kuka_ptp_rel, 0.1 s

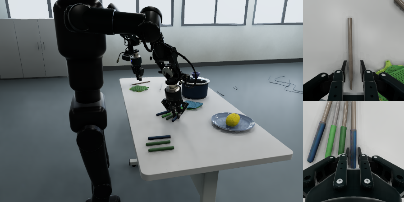R joints 82 -12 -40 66 -72 17 5, 410 -138 17, 22 24 -95, 74 -67 0, 20. L joints -63 53 23 -62 -141 35 -15, 320 496 40, 14 6 -99, 37 -93 0, 29. Camera 69 -1220 509, 18 92 -35, 98 -19 0

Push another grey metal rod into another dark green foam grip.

R: GRIP(26.6)
L: GRIP(29.8)
